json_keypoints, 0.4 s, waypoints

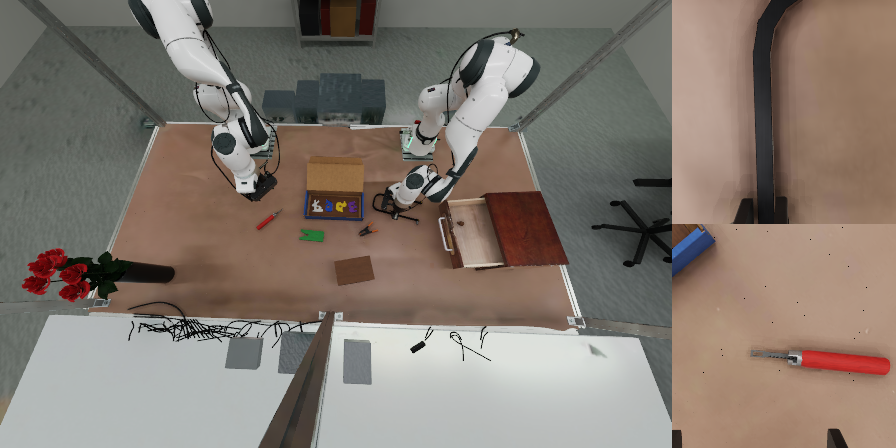R 434 -320 222, 0 0 -100, 76 -65 0, 81. L 448 339 20, 0 0 -100, -96 28 0, 15. Camera 854 35 1063, -31 -2 -95, -2 100 -1
{"right": {"points": [434.1, -320.0, 341.7, 395.6, -286.8, 221.8, 472.1, -352.4, 221.5]}, "left": {"points": [448.1, 339.1, 139.7, 430.6, 344.0, 19.8, 464.6, 334.1, 19.7]}}

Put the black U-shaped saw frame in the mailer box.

{"right": {"points": [434.0, -319.9, 341.5, 395.9, -287.0, 221.6, 472.0, -352.3, 221.4]}, "left": {"points": [448.2, 340.8, 164.3, 437.8, 343.7, 44.3, 457.3, 338.0, 44.2]}}
